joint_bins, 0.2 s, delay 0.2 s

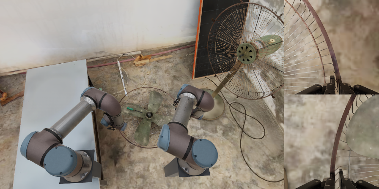R joints 61 24 54 -167 -90 -33, 561 -466 -270, -1 1 -100, -7 100 1, 10. L joints 62 23 67 -180 -90 -25, 499 193 -269, 1 -1 -100, 3 100 -1, 7. Camera -112 -28 1339, 49 -3 -87, -5 -100 0

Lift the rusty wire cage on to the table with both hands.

128 121 137 125 128 128 0 129 122 136 126 128 128 1
